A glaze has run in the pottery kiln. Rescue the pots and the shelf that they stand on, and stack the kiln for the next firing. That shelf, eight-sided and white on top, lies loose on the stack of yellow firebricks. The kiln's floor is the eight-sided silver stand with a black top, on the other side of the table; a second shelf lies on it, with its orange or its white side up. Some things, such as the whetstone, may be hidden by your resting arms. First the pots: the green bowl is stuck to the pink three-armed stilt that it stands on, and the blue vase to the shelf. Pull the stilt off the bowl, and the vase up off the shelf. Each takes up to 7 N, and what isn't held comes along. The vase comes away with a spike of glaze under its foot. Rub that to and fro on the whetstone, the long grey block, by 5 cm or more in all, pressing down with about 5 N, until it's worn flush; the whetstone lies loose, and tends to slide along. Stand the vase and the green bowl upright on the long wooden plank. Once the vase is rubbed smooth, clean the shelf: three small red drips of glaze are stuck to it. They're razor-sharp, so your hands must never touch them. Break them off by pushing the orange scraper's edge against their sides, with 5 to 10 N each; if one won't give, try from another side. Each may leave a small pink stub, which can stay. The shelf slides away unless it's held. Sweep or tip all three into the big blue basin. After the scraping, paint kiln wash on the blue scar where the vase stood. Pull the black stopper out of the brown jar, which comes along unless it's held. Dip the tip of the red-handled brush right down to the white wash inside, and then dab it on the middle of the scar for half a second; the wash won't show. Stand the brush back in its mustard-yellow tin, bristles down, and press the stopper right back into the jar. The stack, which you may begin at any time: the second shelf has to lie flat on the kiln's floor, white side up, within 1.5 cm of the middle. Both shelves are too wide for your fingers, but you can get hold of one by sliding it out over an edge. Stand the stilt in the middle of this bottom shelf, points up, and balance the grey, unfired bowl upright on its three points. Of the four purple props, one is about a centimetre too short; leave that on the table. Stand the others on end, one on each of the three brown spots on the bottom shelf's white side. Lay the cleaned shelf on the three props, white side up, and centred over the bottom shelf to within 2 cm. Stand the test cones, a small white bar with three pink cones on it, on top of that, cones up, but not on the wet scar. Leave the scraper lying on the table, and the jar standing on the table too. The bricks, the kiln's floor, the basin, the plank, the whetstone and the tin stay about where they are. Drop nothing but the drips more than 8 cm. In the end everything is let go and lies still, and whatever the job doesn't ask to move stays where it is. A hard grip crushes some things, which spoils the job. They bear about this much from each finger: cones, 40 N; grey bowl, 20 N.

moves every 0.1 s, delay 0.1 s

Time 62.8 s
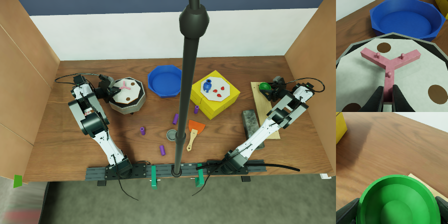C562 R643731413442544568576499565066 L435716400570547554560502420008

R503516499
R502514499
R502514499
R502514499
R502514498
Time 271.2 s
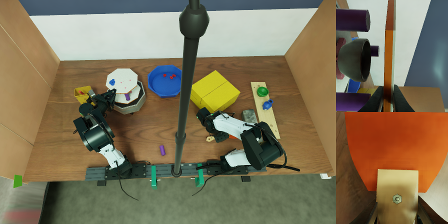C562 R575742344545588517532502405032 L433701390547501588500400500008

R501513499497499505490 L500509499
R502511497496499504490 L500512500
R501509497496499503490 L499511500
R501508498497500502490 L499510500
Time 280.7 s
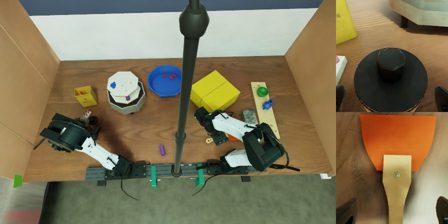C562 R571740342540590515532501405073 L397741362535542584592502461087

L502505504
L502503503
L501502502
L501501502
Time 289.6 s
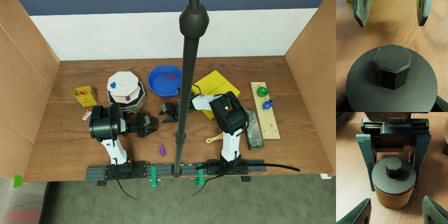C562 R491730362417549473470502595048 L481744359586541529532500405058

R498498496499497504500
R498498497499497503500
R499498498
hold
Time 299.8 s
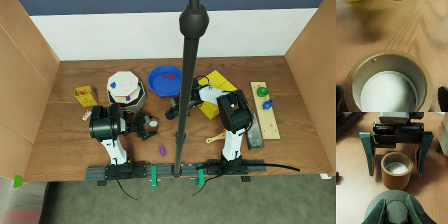C562 R502723366417547470467500594019 L481744360586541530532501405093

hold
hold
hold
hold
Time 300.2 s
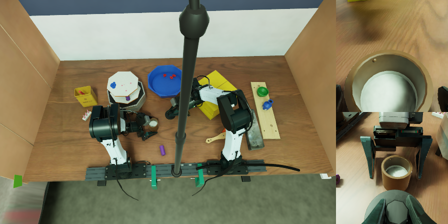C562 R501723366416545470466501594019 L481744360586541530532501405093

hold
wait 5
L491493503502499501500
L481486506504498501500
L474480507508499502500
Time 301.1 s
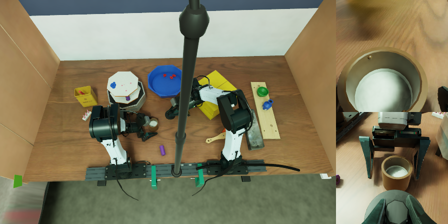C562 R501723366416545470466501594019 L480745356586543527533492406093

L469475513514500503500
L469477509515502503500
L469481506515502503500
L463475511517496505495
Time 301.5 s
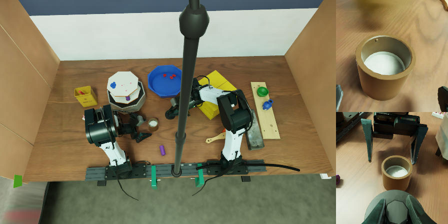C562 R501723366416545470466501594019 L471739355586543528535489407093

L456470516518488506495
L453468518515484506491
L453467518512482505494
L464474515509487504500
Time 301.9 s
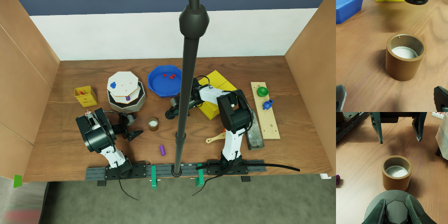C562 R501723366416545470466501594019 L458732357579542545551499414083

L465474513507486503494
L461473513505484503494
L465475512505486502500
L463474513504484502494
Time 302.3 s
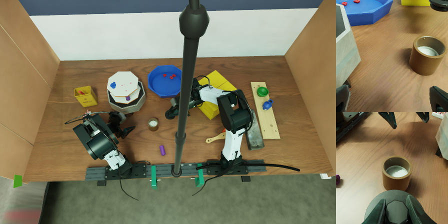C562 R502723366416545470466501594019 L448727359569542559563503423078

L460474513503483501494
L464475512502484501500
L462474513503484501494
L459474513502482500494
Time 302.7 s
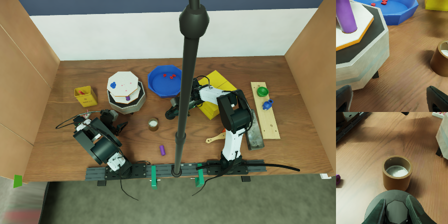C562 R502723365416545470466501594019 L439723362559542569575503434069

L463475512502484500500
L462475513501483499494
L458475514501481499494
L463477511501483498500
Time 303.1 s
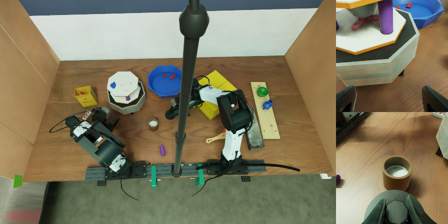C562 R502723365416545470466501594019 L428719365546540579585507447061

L462478511499482497494
L457479513499480498494
L463482511498482498500
L461484512497480496494
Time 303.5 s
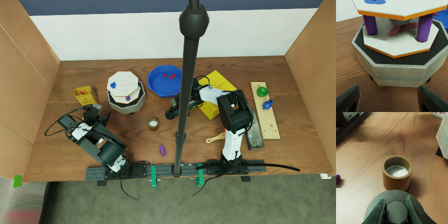C562 R502723365416545470466501594019 L418715369534538586592506462056

L456485514497478497494
L460488512497480496500
L459491515496479495500
L454492520497477495500
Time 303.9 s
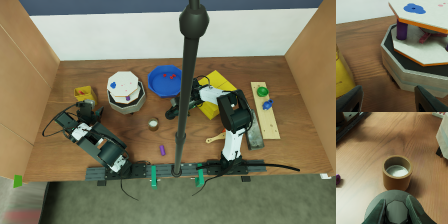C562 R502723365416545470466501594019 L409713373520537590597504477050

L451490522497475496500
L454490520497476496500
L459490517498478497500
L468490512498483499500
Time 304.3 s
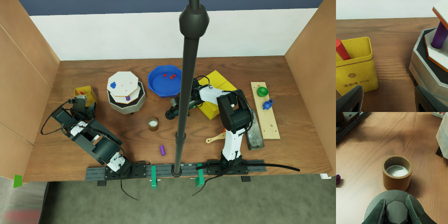C562 R502723365416545470466501594019 L397712379503539592600500496050

L471490511499485499500
L472487511500487501500
L473487511500487502500
L475487510500488502500
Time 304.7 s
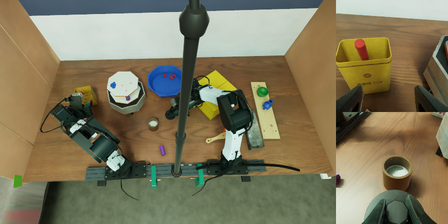C562 R502723365416545470466501594019 L393713381495541591600497507050

L476486510501490503500
L477486509501490503500
L478486509501491503500
L478486509501491503500
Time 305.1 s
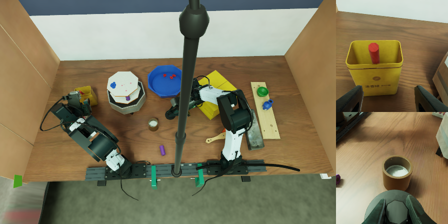C562 R502723365416545470466501594019 L390712383490541590599497513050

L480486508501492504500
L483486506501493504500
L485486505501495504500
L486485505502495504500
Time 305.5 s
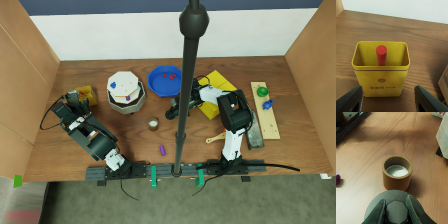C562 R502723365416545470466501594019 L388713383487542590599497516050

L487485505502496504500
L487486505501496504500
L490489504501497503500
L494494502
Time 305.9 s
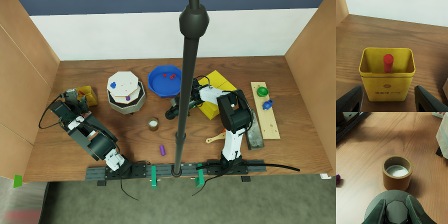C562 R502723365416545470466501594019 L385709385483540590598500519050

L498499500
hold
hold
hold
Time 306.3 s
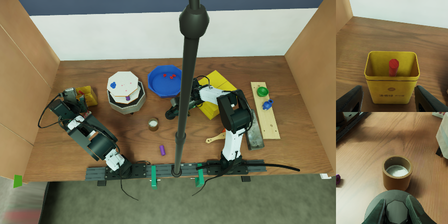C562 R502723365416545470466501594019 L384709385482540590598500520050

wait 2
L499504510
L498507518500499500500
L497508517
L496508514
L494506513500497501500
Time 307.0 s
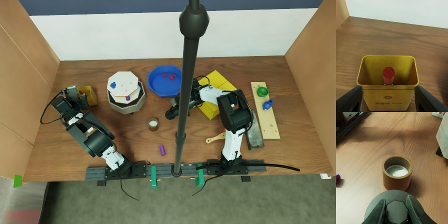C562 R502723365416545470466501594019 L384711390483541590598499519050

L495505513501497501500
L495505510500497501500
L495505508
L495503507
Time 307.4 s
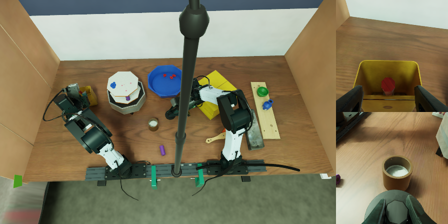C562 R502723365416545470466501594019 L384713394481541589598500521050

L496503507
L497502506
L497502504
L497501503
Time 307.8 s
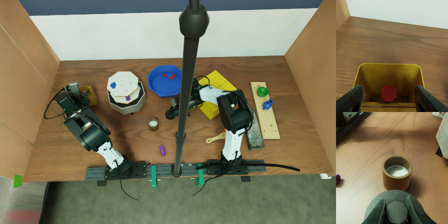C562 R502723365416545470466501594019 L383714396480541589598500521050

L497501503
L497501503
L498501502
L498501502
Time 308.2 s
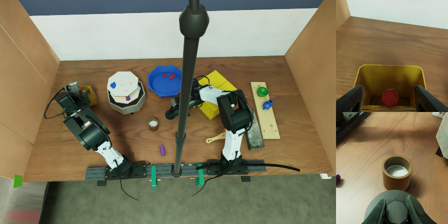C562 R502723365416545470466501594019 L383714397480541589598500522050

hold
hold
hold
hold
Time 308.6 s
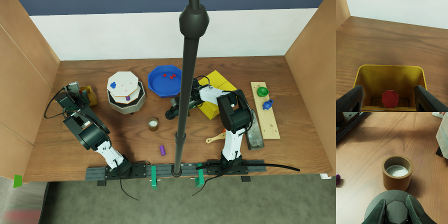C562 R502723365416545470466501594019 L382714397480541589598501522050

hold
hold
hold
hold
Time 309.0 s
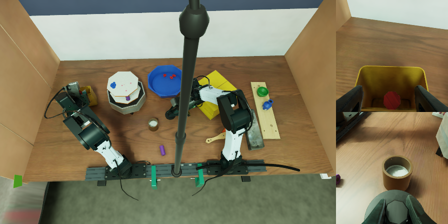C562 R502723365416545470466501594019 L382714397479540589598501522050

L500500499500500500460
L500500499500500500460
L500500499500500500471
L500500500500500500488
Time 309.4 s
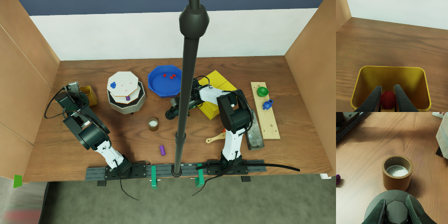C562 R502723365416545470466501594019 L382714397479540589598501522011

L500500499500500500489
L500500500500500500489
L500500500500500500489
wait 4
L500489503497500500490
L500479507494500500490
L500475509492500500490
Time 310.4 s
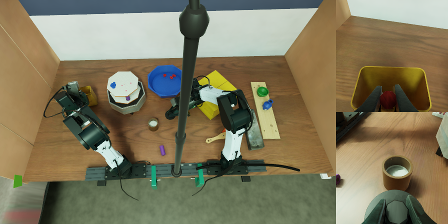C562 R502723365416545470466501594019 L382714398481545587597499523012

L500472509491501502490
L498466510490501503490
L496459511489501504490
L496457513489501503490
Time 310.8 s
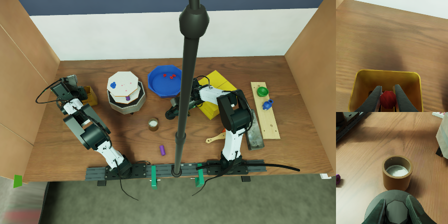C562 R502723365416545470466501594019 L383708400484560579597496522012

L495461513488501503490
L494457509492501503490
L495450504496500503490
L496440500499500504490
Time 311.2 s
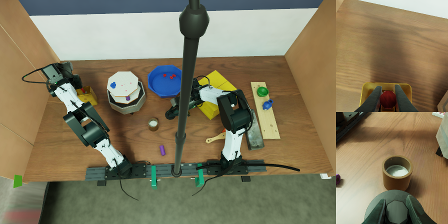C562 R502723365416545470466501594019 L382694403485569571597498523012

L496434500501500504490
L508453492501502503490
L520474483501502502490
L528488476499503501490
